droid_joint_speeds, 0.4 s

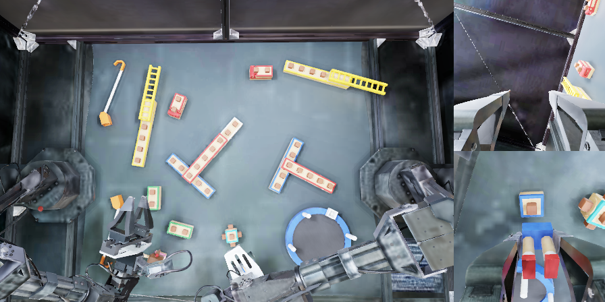R joints 25 24 -6 2 71 -6, -208 -59 70, -3 -4 -100, 86 51 -5, 30. L joints -49 22 35 62 112 -74, -37 199 174, 96 -26 9, 2 -26 -97, 43. Camera 0 -7 853, 11 1 -99, 0 -100 -1

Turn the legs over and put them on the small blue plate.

[0.05, 0.01, 0.04, -0.08, -0.08, 0.10, 1.00, 0.00, 0.00, 0.00, 0.00, 0.00, 0.00, 0.29]
